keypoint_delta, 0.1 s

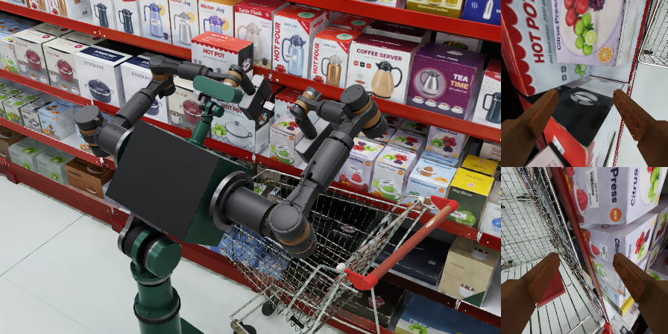R 263 1053 1599, 43 83 36, 65 -56 51, 50. L 58 1016 1853, 38 81 44, -44 58 -69, 51. Base. Head 0 30. Camera 1237, 0 56 83, 100 0 0

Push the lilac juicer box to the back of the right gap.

R495525501499498512512489501 L500500500502497503498503497 B500500500
